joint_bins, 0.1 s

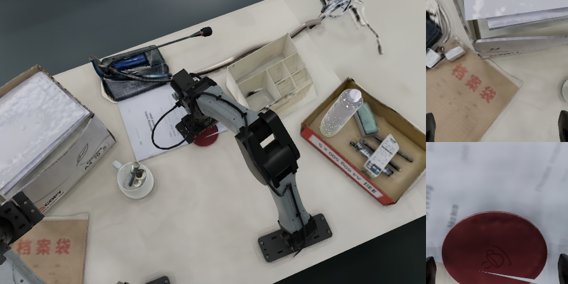R joints 18 123 91 -56 0 0, 392 -105 28, 3 1 -100, 30 -95 0, 97. L joints 32 78 97 -85 6 12, 242 365 307, 41 14 -90, 33 -94 1, 95. Camera 8 9 1082, 30 -11 -95, -36 -93 0

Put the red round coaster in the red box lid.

128 128 127 128 128 128 255 128 128 128 128 128 128 248
